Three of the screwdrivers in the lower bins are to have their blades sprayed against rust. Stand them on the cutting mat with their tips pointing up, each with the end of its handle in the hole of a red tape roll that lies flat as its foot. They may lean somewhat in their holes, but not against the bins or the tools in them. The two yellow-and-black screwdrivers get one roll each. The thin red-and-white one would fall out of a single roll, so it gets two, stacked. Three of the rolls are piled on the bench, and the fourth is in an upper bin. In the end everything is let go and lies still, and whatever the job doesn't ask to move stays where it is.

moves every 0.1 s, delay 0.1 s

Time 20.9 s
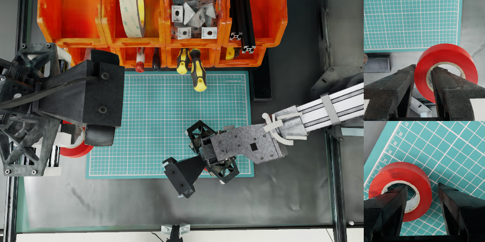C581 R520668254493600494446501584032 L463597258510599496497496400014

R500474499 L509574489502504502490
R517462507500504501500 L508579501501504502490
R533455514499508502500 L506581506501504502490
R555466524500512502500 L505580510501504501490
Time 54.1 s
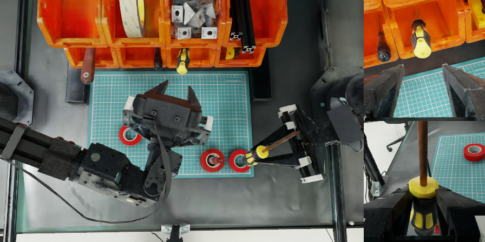C581 R537634249407527477479511597020 L502617288521547586597502476039

R500539491510496495490 L501504505498498499500
R499521494504499498490 L501502501
R500510496 L501502500
R500505496
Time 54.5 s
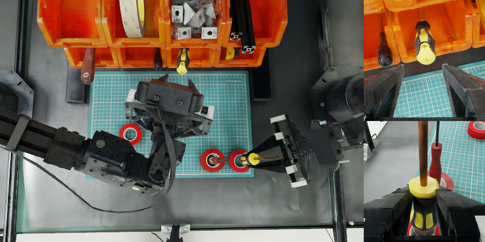C581 R538643248408533477477503597020 L502618289520549585597501477039

R499503498
R500504498
R500504498
R499502498
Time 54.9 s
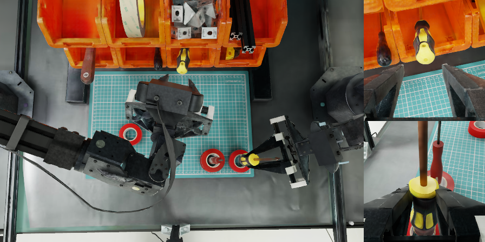C581 R538643248408533477477502597020 L503618289520549585597501477039

hold
hold
hold
hold
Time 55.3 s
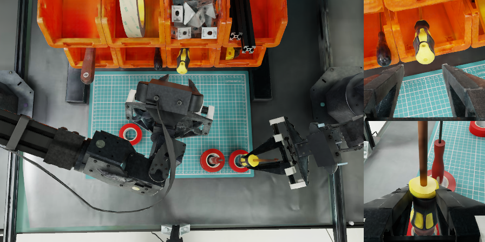C581 R538644247408533477477503597020 L503618289520549585597500477039

R500509499 L502505509499501500500
R500519499500499501490 L504511519498501501500
R499521499 L505516529
R501521501 L504517536
R501512502 L504517533
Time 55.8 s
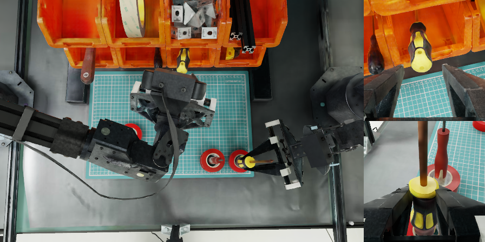C581 R537649246408532477477503597020 L505621295521551584597500476039

R502507502 L503517529
R502503503 L502512517
R502502503 L500508508
R502502503500500499525 L498504503
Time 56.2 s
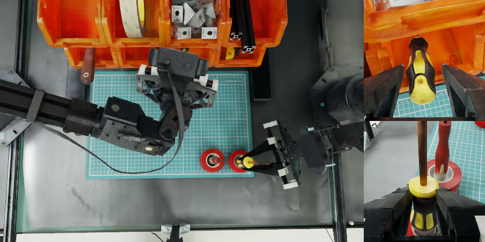C581 R537651246408532476476503597020 L506625303521551584597499476039

R502501503500500499525 L498504501
R502502504501501499520 L498504501
R502501504 L500503501
R501500502
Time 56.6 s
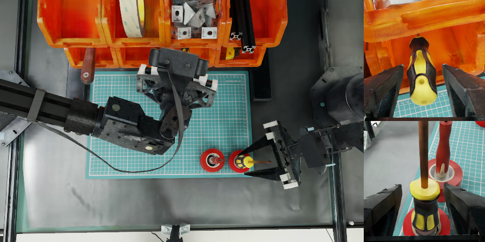C581 R537651246408532476476503597044 L506626304521551584597500476039

hold
hold
hold
hold
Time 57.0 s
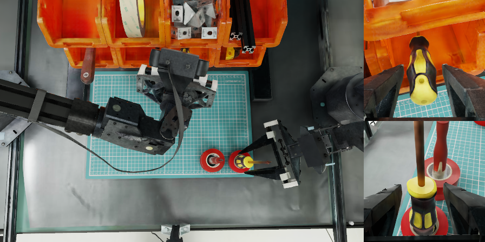C581 R537651247408533477477503597044 L506626304520551584597500476039

R512499503
R523498506
R525482513495501501500
R520467518491502502500
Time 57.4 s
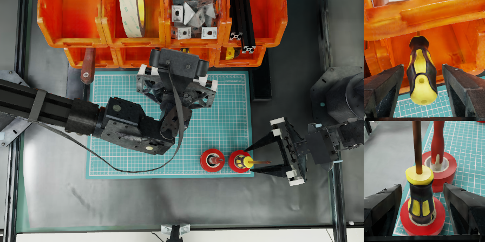C581 R542650248408533477477503597044 L506626304520551584597500476039

R505451526489504505500 L499500500500500500461
R493443529489505506500 L500499499500501500461
R484435532493506508500 L500500499500501500473
R482432531499505509500 L500499499499501500473
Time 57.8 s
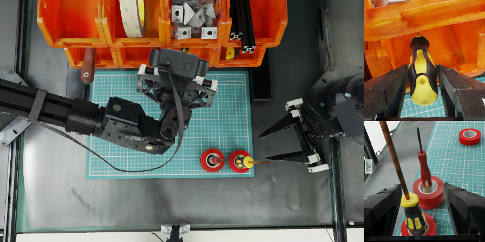C581 R544632256406523477480515597044 L506626304520550584597501476027

R475428524494506508500 L499493488499500499473
R469426519486508506500 L497488478
R466439509474509502500 L495476456
R465452500466510500500 L495466436
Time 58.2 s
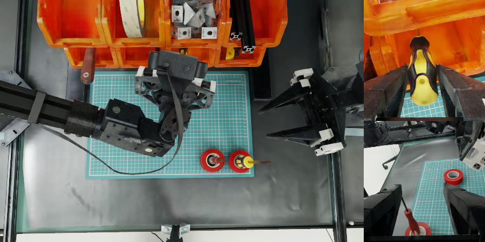C581 R536609265402513483487526596044 L505626301518550584597502478027

R466466492462509499500 L495458424500503498490
R467474488460509499500 L493455423501503498490
R468476486459509500500 L494449430507507496490
R469477487460509501500 L494445436513511494490
